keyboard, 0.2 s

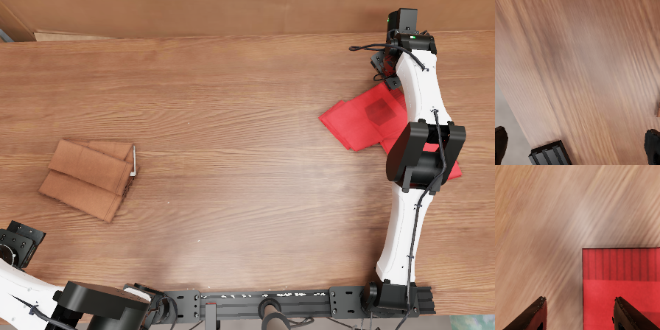R 382 833 554, 26 90 36, 51 18 -84, 40. L -455 736 51, -16 99 6, 34 0 94, 90. Camera 906, 0 94 33, 100 0 0

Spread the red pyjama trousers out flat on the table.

R> f2
